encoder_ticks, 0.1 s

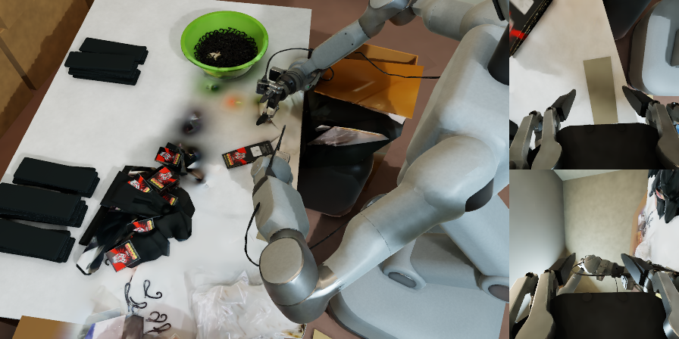R joints 1 59 -85 58 133 -36 -75, 490 40 272, 0 97 25, 1 25 -97, 82. L joints -4 -32 73 -106 -28 42 33, 354 181 53, 3 -18 -98, -99 -11 -1, 82. Camera 151 695 1192, 24 -45 -86, -87 -49 1
2064,2723,1081,2702,3566,1643,1191,82,2003,1679,2877,840,1731,2520,2428,82

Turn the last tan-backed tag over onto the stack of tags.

2075,2726,1058,2704,3579,1650,1185,82,1998,1687,2894,838,1706,2517,2400,82
